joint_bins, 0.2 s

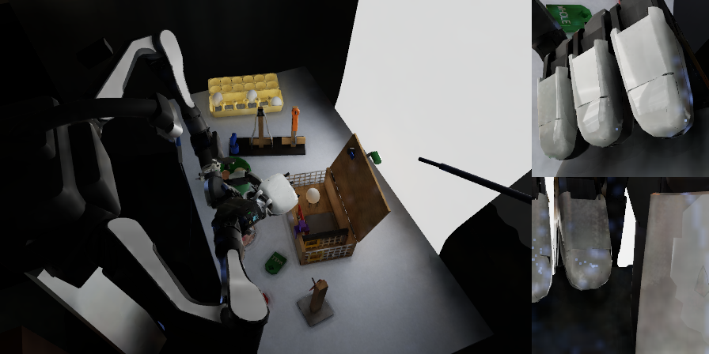R joints -31 -56 24 68 50 -95, 323 -14 160, -8 86 -50, -100 -9 0, 12, tips 34 90 67, 35 53 72, 22 72 5, 35 72 -11, 51 70 -24. L joints 56 -69 53 -122 42 -17, 321 4 128, 87 -40 -29, -49 -79 -36, 51, tips 35 -110 74, 37 -34 76, 19 -71 12, 34 -70 -2, 41 -78 -26. Camera 122 -570 1023, 22 56 -80, 93 -37 0

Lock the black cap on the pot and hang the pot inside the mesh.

128 128 128 128 128 128 0 128 128 128 128 128 128 128 128 128 128 128 128 128 128 128 128 127 129 128 129 128 162 128 127 128 128 128 128 128 128 128 128 128 128 128 128 128
